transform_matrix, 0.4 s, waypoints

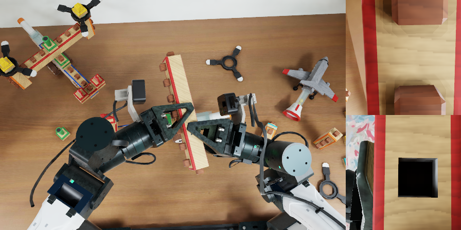R 206 -12 361, 25 93 28, 23 22 -95, 31. L 240 -1 372, 48 -87 -7, -24 -21 95, 32. Camera 30 27 893, 36 -1 -93, -5 -100 -1
right matrix: 0.940 0.229 0.251 0.206 -0.302 0.222 0.927 -0.012 0.157 -0.948 0.278 0.361; gripper: 0.031
left matrix: 0.844 -0.239 0.480 0.240 0.438 -0.208 -0.874 -0.001 0.309 0.949 -0.071 0.372; gripper: 0.032

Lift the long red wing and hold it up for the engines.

right matrix: 0.939 0.229 0.255 0.205 -0.305 0.218 0.927 -0.012 0.157 -0.949 0.274 0.362; gripper: 0.056
left matrix: 0.844 -0.239 0.480 0.240 0.438 -0.208 -0.874 -0.001 0.309 0.949 -0.071 0.370; gripper: 0.000
